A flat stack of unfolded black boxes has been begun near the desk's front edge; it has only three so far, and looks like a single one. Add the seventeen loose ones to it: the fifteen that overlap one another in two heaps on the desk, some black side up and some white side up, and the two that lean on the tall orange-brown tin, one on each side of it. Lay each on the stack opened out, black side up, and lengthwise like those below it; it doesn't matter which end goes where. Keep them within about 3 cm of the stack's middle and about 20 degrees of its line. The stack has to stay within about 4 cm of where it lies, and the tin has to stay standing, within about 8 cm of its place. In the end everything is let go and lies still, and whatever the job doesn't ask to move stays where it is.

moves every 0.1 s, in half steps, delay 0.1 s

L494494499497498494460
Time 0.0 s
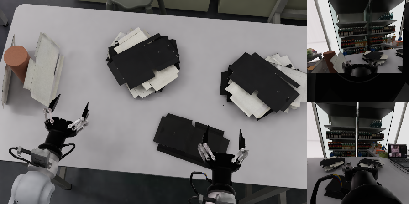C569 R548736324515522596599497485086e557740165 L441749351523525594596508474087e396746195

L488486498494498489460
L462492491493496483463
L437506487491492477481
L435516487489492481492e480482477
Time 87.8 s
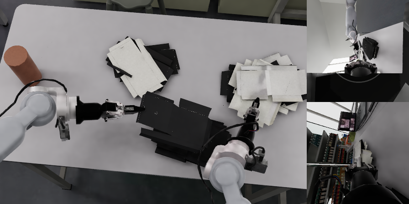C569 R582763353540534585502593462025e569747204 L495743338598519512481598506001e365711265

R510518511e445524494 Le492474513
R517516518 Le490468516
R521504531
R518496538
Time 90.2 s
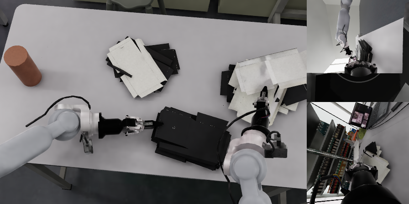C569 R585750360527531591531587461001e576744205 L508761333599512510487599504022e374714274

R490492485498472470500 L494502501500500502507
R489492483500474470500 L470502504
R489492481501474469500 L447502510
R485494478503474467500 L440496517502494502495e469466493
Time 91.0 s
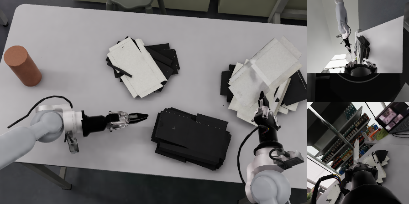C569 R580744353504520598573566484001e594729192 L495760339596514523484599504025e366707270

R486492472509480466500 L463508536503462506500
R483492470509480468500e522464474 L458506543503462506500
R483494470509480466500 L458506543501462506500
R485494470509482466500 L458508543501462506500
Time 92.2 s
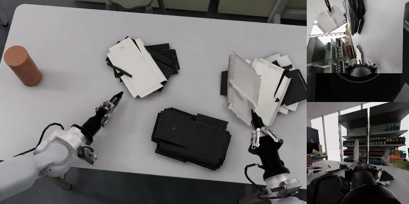C569 R567735335476505597597493524001e608704182 L475768361555522580474596492025e362711261

R479486467507494463500e512460484 L504500497
R475488465507494463500e509460482 L506498497
R479490467506496461500 L506500497
R477494465504496461500 L504500499
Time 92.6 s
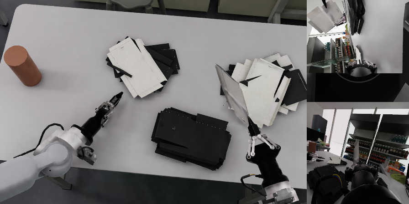C569 R564733330475507596591468526001e611696179 L475768361555522580474596492025e362712260

R475498465502498461500
R475502465502498461500
R475502465502498461500
R477504467500500462500
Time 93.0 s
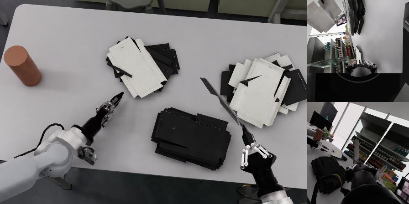C569 R559732323476511596578443526001e612689177 L475768361555522580474596492025e362712260

R477504465500502462500
R477504467502502461500
R477506467502502461500
R479508471503504463500
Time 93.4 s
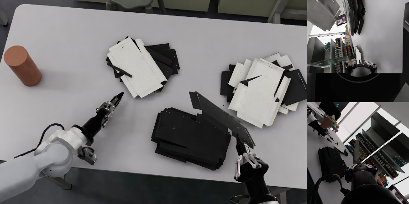C569 R555734317481517597558422525001e611685174 L475768361555522580474596492025e363712260

R480510473501504464500
R478514477500502462500
R481512479502502461500
R483514482503502463500e509502523 Le501508492
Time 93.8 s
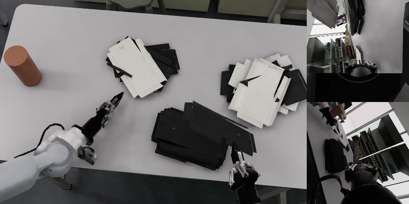C569 R552736312491520598531407521001e613683175 L475768361555522580474596492025e363712259

R484512486503502463500e507510521 Le500508490
R491506493501502480500
R491506497501498492500
R496512499501498492500
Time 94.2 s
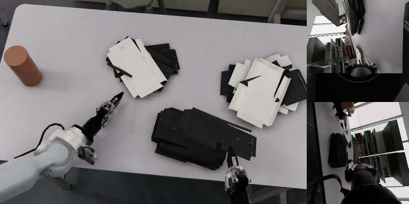C569 R550738310495519598516403520001e613685178 L475768361555522580474596492025e363713259

R500516498500500490500e490524489
R500516500500500490500e487530482
R504516499501502492500
R504512499501500494500
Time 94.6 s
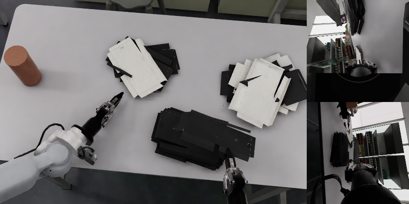C569 R550741310496519598509402520001e612688177 L475768361555522580474596492025e363713259

R502508500
Re492510489
Re492510489
hold
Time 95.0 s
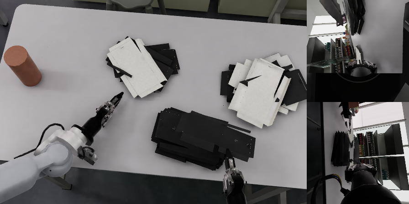C569 R550742310496519598508402520001e611689176 L475768361555522580474596492025e363713259

hold
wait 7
R473502510504500499500 L505506509496500501500
R446504518508498497500 L513514520492502501500
R433514524510498499500 L514512528492502501500
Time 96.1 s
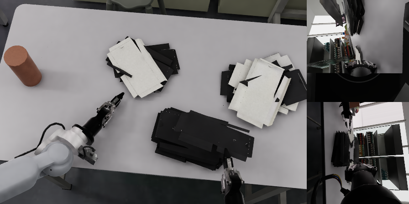C569 R547743310496518598506402518001e609695175 L476770362556524579473596490025e363713259

R437526526510498499500e435614487 L510510529492500501500
R456526517e440586479 L507506519
R479538505 L514500524
R487552496 L521498531
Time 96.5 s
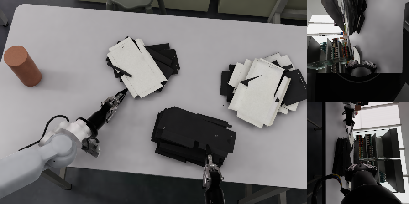C569 R536748314495513599505401513001e598714173 L479772367556528578473595485025e367715263

R491560493 L521496533
R493554495e457532472 L517494530
R497544496e455532470 L509498519500500500475
R503546495 L503496510500500500475
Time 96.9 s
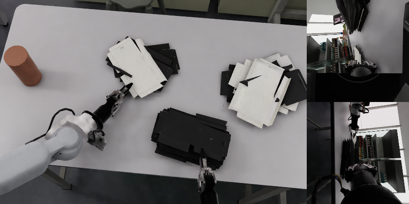C569 R534758313494512599505401513001e593719170 L483772372556528578473595485016e370717266

R504528497500500500530 L499498504500500500484
R502512500500500500530
R500500500500500500523e483506484 L498472502
R500498498500500500507e479506481 L498446502
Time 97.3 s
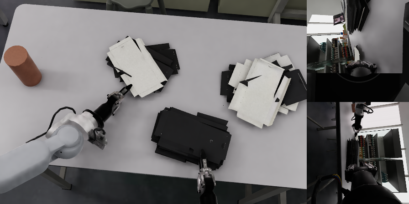C569 R535762312495513599505401513026e589721168 L483772372556529578473595485001e370717266

R511500480 L498422502499498496500
R517498465 L500416502499498492500
R515500463 L502426500499500492500
R519500453 L502444498489502483500
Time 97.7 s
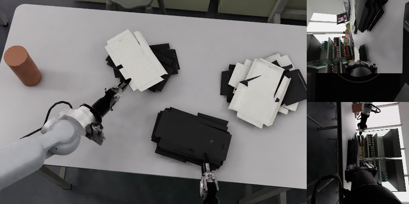C569 R537762307495513599505401513029e588717162 L483757372556528578476596483001e367713266

R526498442e506448457 L503456493482502472500
R518502455e499462464 L498470498489500481500e494504485
R513484468 L499478494489502483500e494506485
R510468474 L502482490487504478500
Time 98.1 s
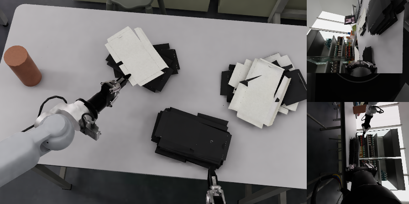C569 R541762299495513599505401513029e590710157 L483751371561527574489596474001e365711264

R510466474 L499480494489504479500
R508470489500500500495 L495486497490502485500
R508474501500498500495 L496488499492502489500
R505476507 L498490498495502491500
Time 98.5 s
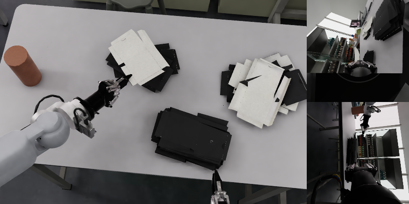C569 R543755296495513599505401513026e592703155 L484747369567524570501594466001e364712262

R505482505e499492494 L496494499495502493500
R503482504e495496491 L496494499495500493500
R505482503 L496494499495500493500
R503482504 L498494498495502493500
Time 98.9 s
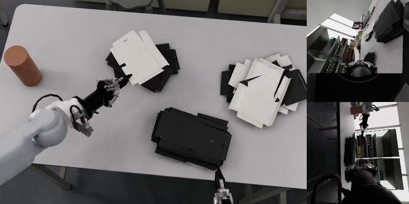C569 R544752297494513599505401513025e593701154 L485746368570524568506592462001e364712262

R503484504 L498494500495502495500
R500490502 L494498501
R498496502 L496498501
L496498503
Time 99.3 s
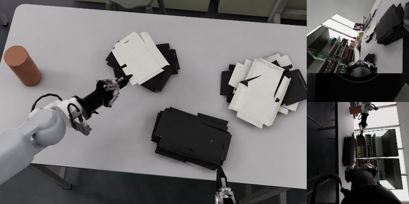C569 R545751297494513599505401513025e594700154 L484746368571523567508591460001e363712262

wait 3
R519498521501498504500 L499490496495500491500
R542496540499496506500 L500482490489502481500
R558492552500496502500 L500480488487504478500
R558498552 L502482488485504480500
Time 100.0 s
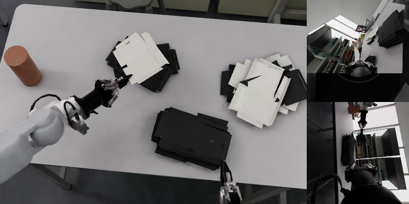C569 R551750303491514599508401514025e596701158 L485742366574520564517587454001e363711261

R558506552502498500500 L502484488485504480500
R560510552 L504484485485506480500
R560516552500498500500 L504488485483506482500
R558520552 L502486486483504482500
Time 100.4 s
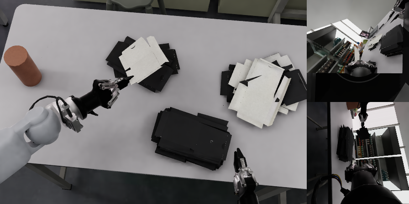C569 R560752312489513599509401514025e599703163 L486739364579516559526579444001e362712260

R560520552 L506484483483504482500
R558524548500498500500 L505484481481504483500
R556526548 L507482481481506481500
R560526550500498500500 L507482481483506480500
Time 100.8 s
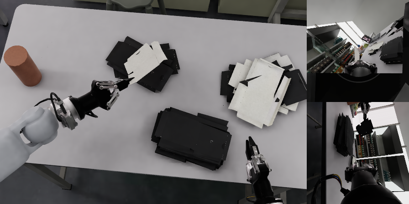C569 R570756321487513598510402515025e601707170 L487735361583513555534567434001e362712259

R544540540 L507482481479504479500
R537556529498500500500 L509478476472506478500
R516542512 L512472472470506476500
R509514505 L512470472470506476500e498508486
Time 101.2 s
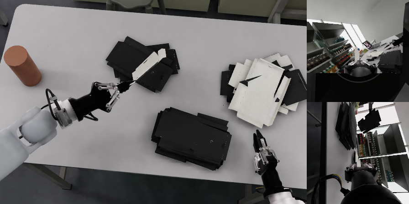C569 R578766328486514598510402516025e601712176 L489730356587508549541545421001e361712257

L514474470468506478500
L512474472468504478500
L514472470466502479500
L512474470467502481500
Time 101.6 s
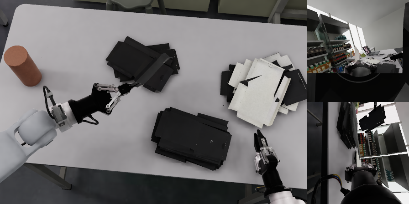C569 R578766328486514598510402516025e601713177 L491725352589505546544517412001e361713255

L513474468467502481500
L512478470465502483500
L512488470465500483500
L512492472465498483500
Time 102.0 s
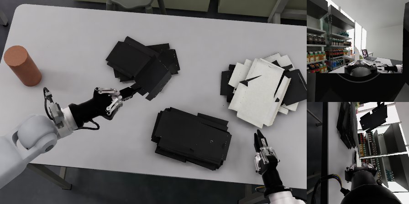C569 R578766328486514598510402516025e601713177 L493721347590504544544492411001e359712253

L514504470463496485500
L512506470465494485500
L511510468465494485500
L513514468463494485500
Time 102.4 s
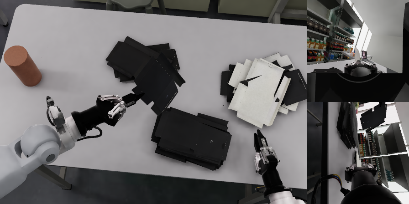C569 R578766328486514598510402516025e601713177 L495721341588506547545462419001e359714250

L514512470463492485500e504522475
L514512470465492485500e508526473
L516510469465490483500
L514512472465488485500
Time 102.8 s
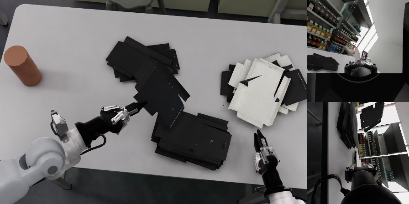C569 R578766328486514598510402516025e601713177 L496724337586509550545441433001e360717246

L515512467467488483500
L514512470467488483500
L514516472467486481500
L512514474469484480500
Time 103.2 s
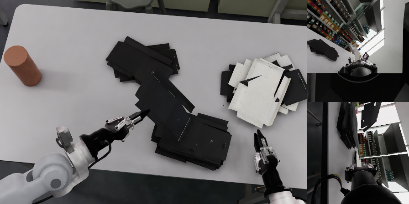C569 R578766328486514598510402516025e601713177 L498727333582512556543422455001e361721241

L512518474469486480500
L513516476470486478500
L509516478472484478500e533544461
L509518478470482476500
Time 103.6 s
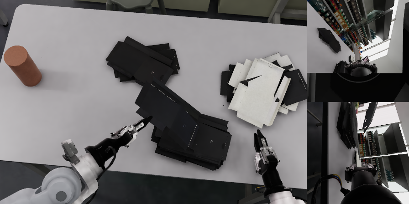C569 R578766328486514598510402516025e601713177 L500731329576513564533408480001e367729235

L508518483472482474500
L508518485474482474500
L508522487474484474500
L510524484474486474500
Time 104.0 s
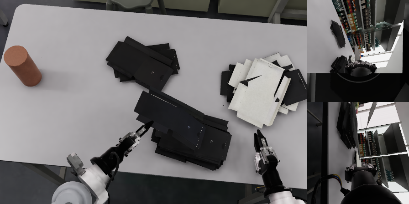C569 R578766328486514598510402516025e601713177 L500735327569512571516401501000e373736227

L506526489483490482500
L505528493491496491500
L503526495495500497500
L503522495495500497500
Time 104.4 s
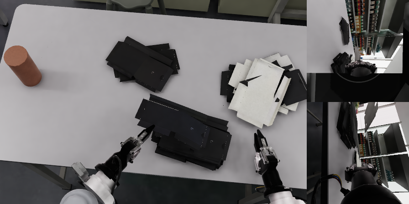C569 R578766328486514598510402516025e601713177 L501738326567512573508401509000e377740222

L503520495
L503518495495498497500
L503518495
L503516495
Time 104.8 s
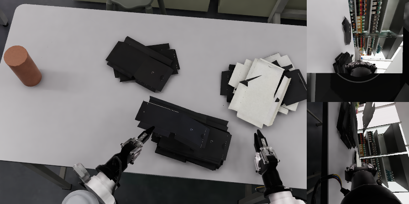C569 R578766328486514598510402516025e601713177 L501742326566512574505401512000e378740221

L503510495
L503504495
L505502495
L503502495
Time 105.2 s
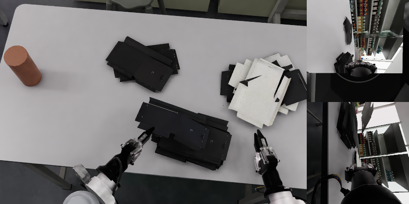C569 R578766328486514598510402516025e601713177 L501743325566513574505401512000e378740221

L503502495
L504502497
hold
hold
hold
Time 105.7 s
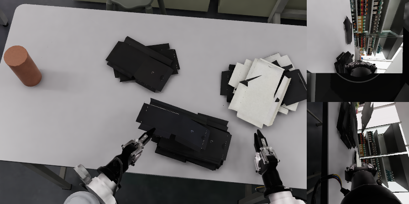C569 R578766328486514598510402516025e601713177 L501743325566513574505401512001e379741221

hold
R504508512 L510476497498500498500
R507516521496500503500 L521450493496500499500
R508516525 L549450487496502499500
R504512524496500501500 L566470482496502501500
R501510518 L562488481
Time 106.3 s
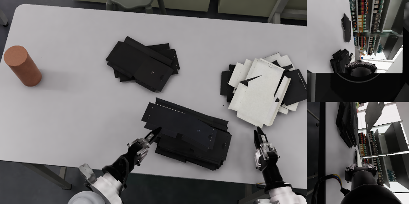C569 R579768332486516598511402517025e600716180 L507738323566516573506401516001e383744223

R498504527 L554496484496500501500e555528506
R495500537 L549508487492500501500e555526502
R494496541 L527526490
R495496537 L501542496
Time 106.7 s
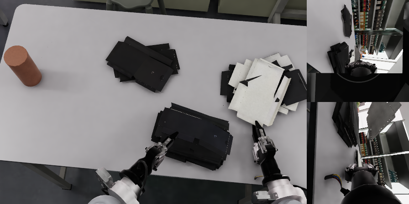C569 R578769339486517598511402518025e599720184 L518738320567518572506402519001e393749224

R497498521500500500475 L487562496
R499500506500500500475 L483564496
R500502500500500500485 L484560498
L486554500
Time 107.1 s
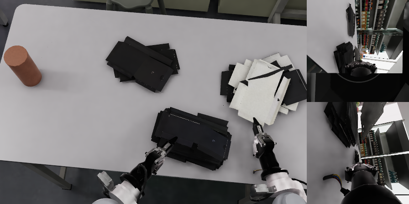C569 R578768341486516598511402518001e599721186 L517747319567518572506402519001e391748221

R500474500 L490548500
R500448500 L490548501
R500424500499500506500 L490544501e501500482
R498422498498500510500 L492538501e503500481
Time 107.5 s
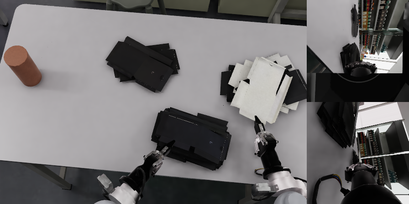C569 R578763341486517598512403519001e600719185 L516755319567518572506402519001e390748219

R496436499499500508500 L494528503
R495452497499502520500 L494516503500500502530
R495464493495506535500 L496510503500500502530
R495464491496508539500 L494504501500498500524
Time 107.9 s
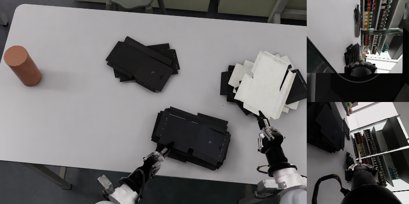C569 R578751341485517597526405520001e603715183 L515760319567519572507402519013e390748217

R493466491498508539500 L492502501500498500508
R494468489500508538500 L470502490
R494468487500508538500 L447500482
R492470485499508536500 L431502474
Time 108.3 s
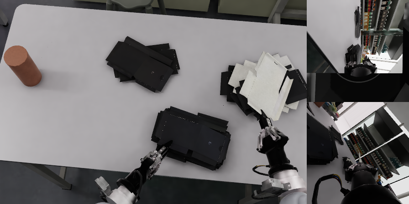C569 R577744339487514598555419519001e599717179 L510760317567519572506402519029e386745214

R490472485499506536500 L429500472
R492480489500504524500 L451500481
R494478489502504524500 L468472489
R492474485501504534500 L474440490
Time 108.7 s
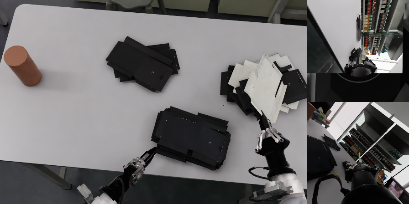C569 R576740337488512599570431517001e596719175 L501760313566519572507402520029e377739210

R492482487502502524500 L481450495e484484486
R492480487502502524500 L492466501507506507494e488490500
R492474485501502534500e487502482 L495470505512510514494
R487468482500500538500e485502478 L494472511521514521500
